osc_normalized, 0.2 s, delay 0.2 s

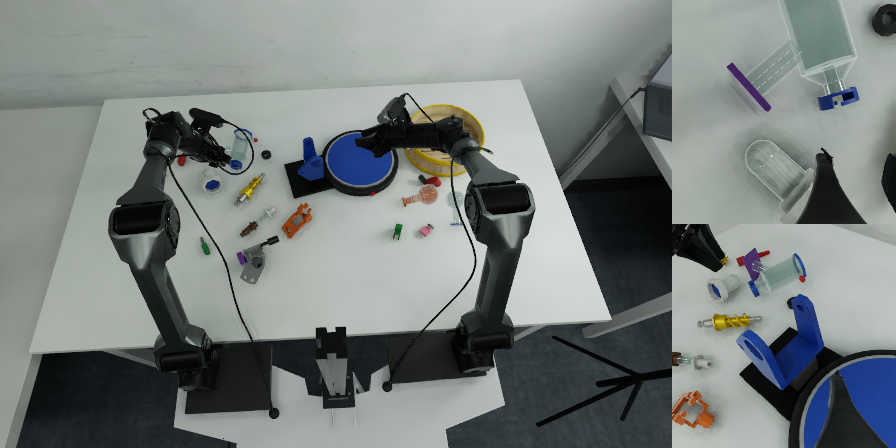R 491 -99 161, 38 81 -45, 83 -51 -22, 31. L 496 283 102, 31 -17 -93, -45 -89 1, 31. Camera -144 -4 924, 46 -1 -89, -6 -100 -1

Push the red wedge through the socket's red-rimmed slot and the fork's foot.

[0.000, 0.000, 0.000, 0.000, 0.000, 0.000, 0.36, 0.038, 0.166, -0.046, -0.014, -0.036, 0.077, 0.40]
